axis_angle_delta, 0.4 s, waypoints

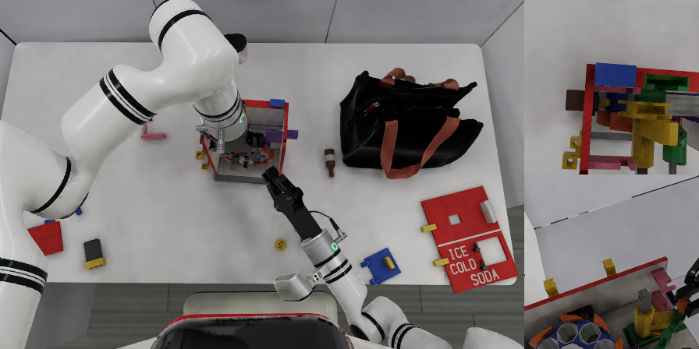R 329 -27 164, 82 56 12, 6 -29 96, 17. L 357 26 217, -3 -10 -99, -3 -99 10, 11. Camera 147 -11 866, 25 0 -97, -1 -100 0

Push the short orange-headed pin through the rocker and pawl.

right position: 0.0 0.0 0.0; rotation: 0.08 -0.85 -0.52 0.2; gripper: 1.6
left position: 0.4 -0.1 0.1; rotation: -0.35 -0.70 -0.63 0.3; gripper: 0.0
